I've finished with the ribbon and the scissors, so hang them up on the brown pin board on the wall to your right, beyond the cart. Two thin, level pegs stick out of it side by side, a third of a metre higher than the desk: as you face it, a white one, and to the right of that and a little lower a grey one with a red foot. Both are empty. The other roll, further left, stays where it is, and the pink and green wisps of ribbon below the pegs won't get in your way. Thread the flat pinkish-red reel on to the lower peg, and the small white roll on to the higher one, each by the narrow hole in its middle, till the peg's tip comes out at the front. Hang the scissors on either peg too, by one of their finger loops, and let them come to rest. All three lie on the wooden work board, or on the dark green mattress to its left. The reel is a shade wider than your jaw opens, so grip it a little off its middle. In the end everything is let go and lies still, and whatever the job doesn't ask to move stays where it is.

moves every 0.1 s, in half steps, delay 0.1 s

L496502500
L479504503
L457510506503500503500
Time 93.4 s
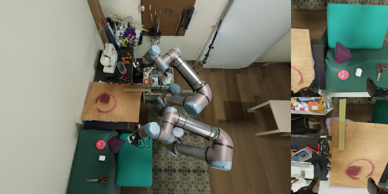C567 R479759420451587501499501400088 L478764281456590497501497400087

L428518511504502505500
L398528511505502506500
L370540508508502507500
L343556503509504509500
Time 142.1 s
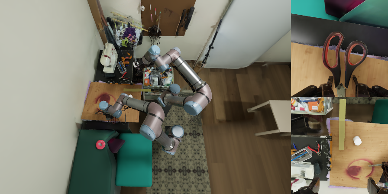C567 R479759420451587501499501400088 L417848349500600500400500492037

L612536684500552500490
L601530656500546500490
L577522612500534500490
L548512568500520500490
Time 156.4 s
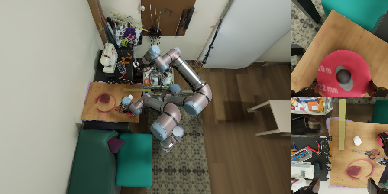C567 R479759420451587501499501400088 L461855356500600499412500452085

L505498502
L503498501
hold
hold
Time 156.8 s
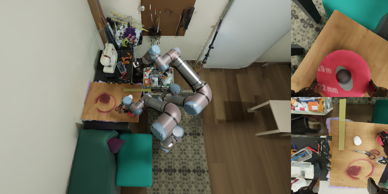C567 R479759420451587501499501400088 L461855356500600500412500452085

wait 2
L500506500
L500514500
L500516500
L500520500
L500516500500500500514
L500512500
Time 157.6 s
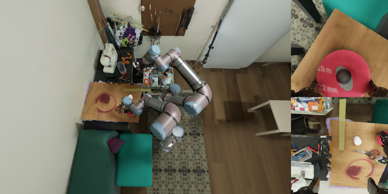C567 R479759420451587501499501400088 L461856356500600500412500452085

L500508500
L501506497
L501504497
L501504497
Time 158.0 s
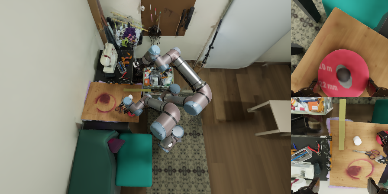C567 R479759420451587501499501400088 L461856356500600500412500452087

hold
hold
hold
hold
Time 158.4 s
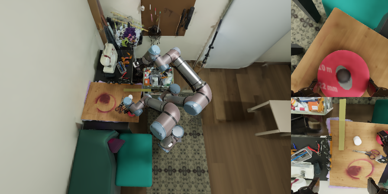C567 R479759420451587501499501400088 L461857356500600500412500452087

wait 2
L494466511
L489434520
L491394504502490504500
L495362485505482506500
L507352447508470512500
L516348414509460516500
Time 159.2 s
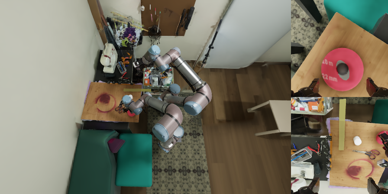C567 R479759420451587501499501400088 L461845356499600500415499448087

L516384423507466515500
L522390407507464516500
L525390399507462516500
L529380384508456518500
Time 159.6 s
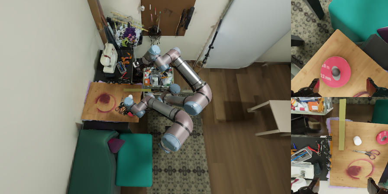C567 R479759420451587501499501400088 L463830345492600503424496436087

L531370374511452519500
L525400401509462516500
L526396398509462516500
L527394394507460516500
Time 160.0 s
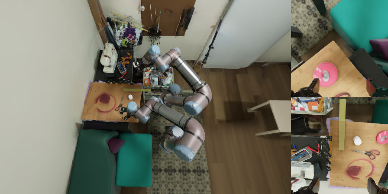C567 R479759420451587501499501400088 L466816332484599505437493423087

L531382383508456518500
L533372373509452520500
L525400401507462516500
L526396398507462516500
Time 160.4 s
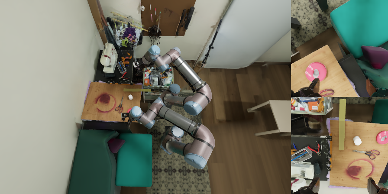C567 R479759420451587501499501400088 L469802318476597504452492413087

L525390394510460517500
L528378382511456519500
L530368372511452519500
L525396401507462516500
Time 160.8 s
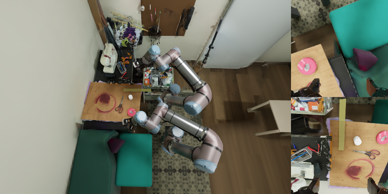C567 R479759420451587501499501400088 L472789305469595503468493406087

L526392398507462516500
L527390394507460516500
L529380384508456518500
L532370376511452519500
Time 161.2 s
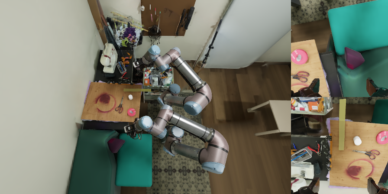C567 R479759420451587501499501400088 L475776293462593501484494401087

L526398403507464516500
L520428432506474513500
L513458461503486507500
L506476480502492504500
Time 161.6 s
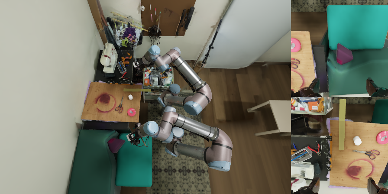C567 R479759420451587501499501400088 L478765282457590497499497400087

L502488490
L500492496
L501494497
hold
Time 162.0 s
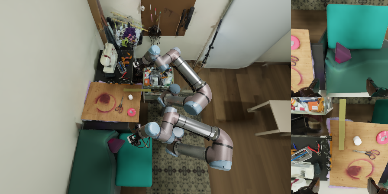C567 R479759420451587501499501400088 L478764280456590497501497400087

hold
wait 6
R492514501501496497500
R468556501500488489500
R435618497502474475500
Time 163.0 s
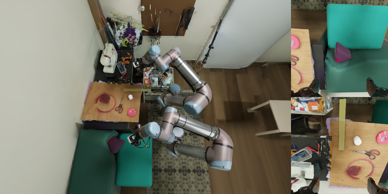C567 R479759420452587501500501400088 L478763280456590497501497400087

R401694479502458462500
R378768448507442448500
R400730449506450455500
R405770416511442451500
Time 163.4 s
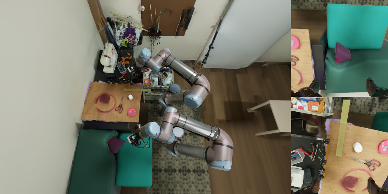C567 R467782418467594495518501402088 L478763280456590497501497400087

R437700428510458465500
R447736401513450461500
R464754380517446459500
R477706401514456467500
